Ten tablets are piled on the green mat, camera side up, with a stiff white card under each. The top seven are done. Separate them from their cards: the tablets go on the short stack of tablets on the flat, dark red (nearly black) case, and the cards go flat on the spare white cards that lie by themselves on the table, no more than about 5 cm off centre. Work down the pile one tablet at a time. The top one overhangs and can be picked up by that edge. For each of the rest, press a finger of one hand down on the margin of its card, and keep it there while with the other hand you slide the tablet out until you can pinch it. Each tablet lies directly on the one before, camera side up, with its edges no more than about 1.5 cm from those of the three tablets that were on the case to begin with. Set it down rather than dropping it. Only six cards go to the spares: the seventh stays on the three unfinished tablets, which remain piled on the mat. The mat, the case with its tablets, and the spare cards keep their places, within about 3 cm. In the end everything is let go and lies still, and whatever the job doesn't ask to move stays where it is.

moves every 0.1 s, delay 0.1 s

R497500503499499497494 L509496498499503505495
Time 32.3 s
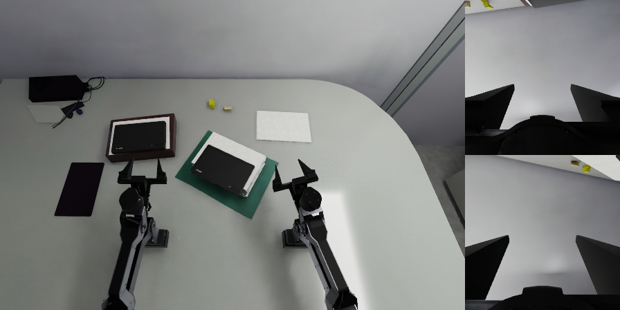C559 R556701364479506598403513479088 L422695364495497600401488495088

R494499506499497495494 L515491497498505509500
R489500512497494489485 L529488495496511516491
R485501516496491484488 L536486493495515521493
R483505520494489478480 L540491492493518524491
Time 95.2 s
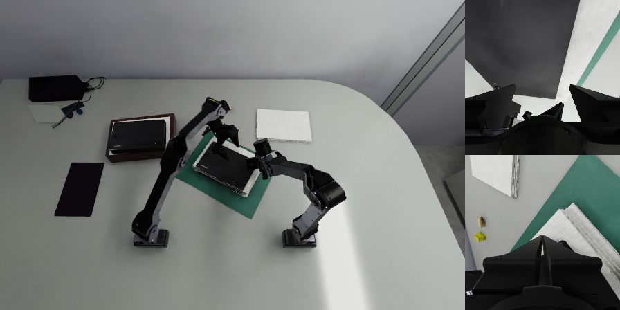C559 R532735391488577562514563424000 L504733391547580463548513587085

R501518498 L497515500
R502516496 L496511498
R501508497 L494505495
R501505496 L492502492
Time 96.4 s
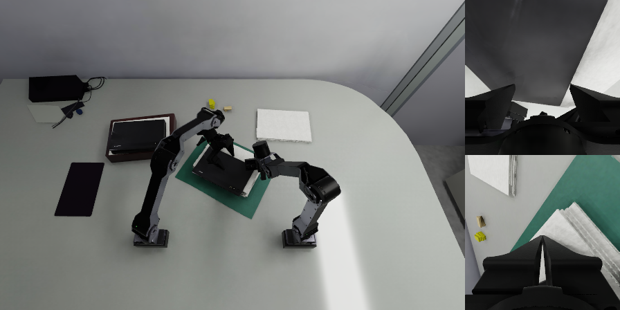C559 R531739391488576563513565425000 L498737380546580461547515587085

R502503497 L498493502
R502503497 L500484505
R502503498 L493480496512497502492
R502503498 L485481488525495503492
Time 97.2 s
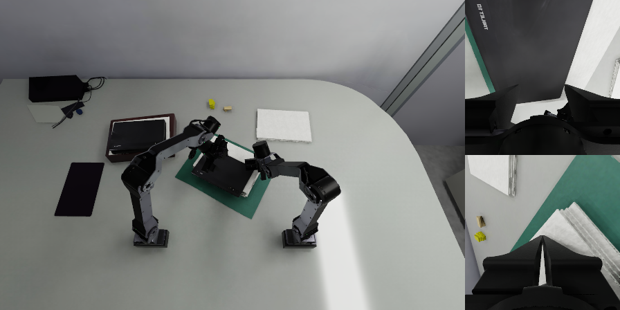C559 R531739391488576563513564425000 L491727372542590510538473588064

R501503498 L475509451538494505488
R501502498 L478514456535495504492
R502502498 L484520469523498504494
R502503498 L489521481514499504500
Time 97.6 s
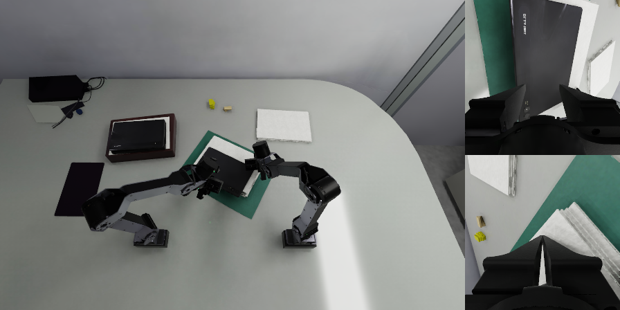C559 R531739391488576563513564425000 L484729357534577553535437569051

R502503498 L494512493507499502500
R502502498 L498506496
R501502498 L498503499
R501502498 L498502499
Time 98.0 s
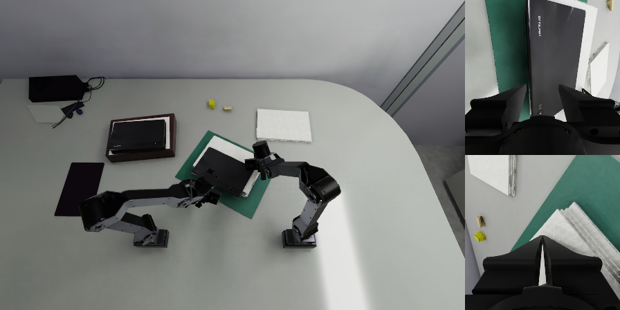C559 R531739391488576563513564425000 L484732356533574559534433566050

R502503498 L498502500
R502502498
R501502498
R502502498
R502502498 L499511501507500497500
R502502498 L499521502514500492500
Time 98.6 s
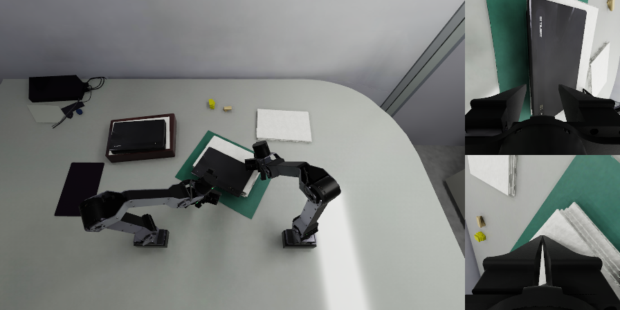C559 R531739391488576563513564425000 L484731357535570563531428562050

R501502498 L501526506513501494487
R501502498 L504524513511501496487
R502502498 L505515514508500497487
R502502498 L501511511505499499493
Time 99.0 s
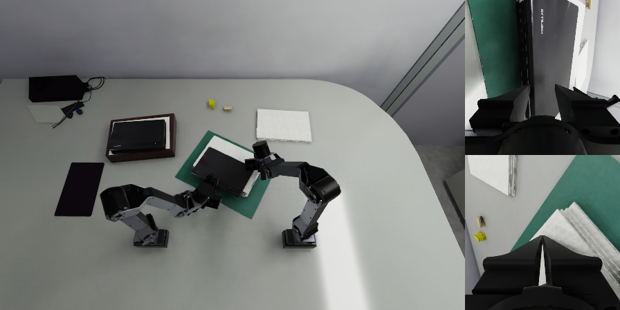C559 R531739391488576563513564425000 L488739360543554572525416548035

R501501498 L496501507507499498484
R501500498 L496491506511498494487
L495486504512498493484
L498483502513499493490
